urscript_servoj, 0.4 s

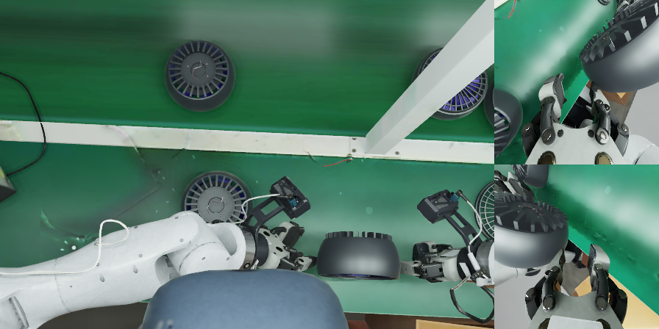R joints -12 8 -21 -115 13 -20 43, 210 -288 120, 2 64 -76, 31 -73 -61, 44. L joints 53 -62 -16 -110 21 17 -42, 227 -107 119, 2 -73 -68, -65 -53 54, 45. Camera 194 -8 1288, 16 0 -99, 1 -100 0
servoj([-0.2032, 0.1397, -0.3592, -2.0067, 0.2277, -0.3545, 0.7539]) # right
rq_move(162) # right
servoj([0.9294, -1.0835, -0.2872, -1.9282, 0.3635, 0.3019, -0.7300]) # left
rq_move(161) # left

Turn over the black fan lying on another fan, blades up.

servoj([-0.2103, -0.0173, -0.3577, -1.8904, 0.4361, -0.1698, 0.9238]) # right
rq_move(160) # right
servoj([0.9472, -1.1725, -0.3498, -1.8096, 0.1984, 0.4228, -0.8451]) # left
rq_move(159) # left
